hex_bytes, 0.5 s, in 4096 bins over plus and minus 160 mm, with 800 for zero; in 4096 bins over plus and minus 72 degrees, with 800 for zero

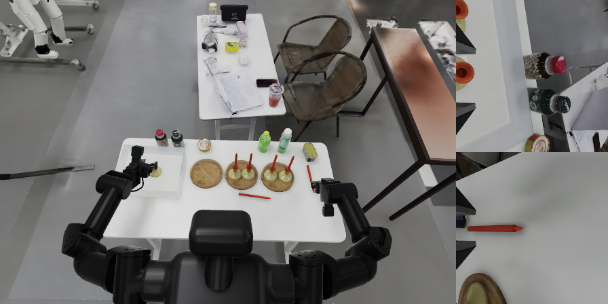R 475 1248 626, 4 82 57, -100 7 -4, 30. L -367 1196 707, 17 64 75, 97 1 -22, 55. Camera 1338, 2 84 55, 100 -2 0

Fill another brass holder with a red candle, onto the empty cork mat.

8127F88BB800800801B747DD7DD88A8007FB7FD792
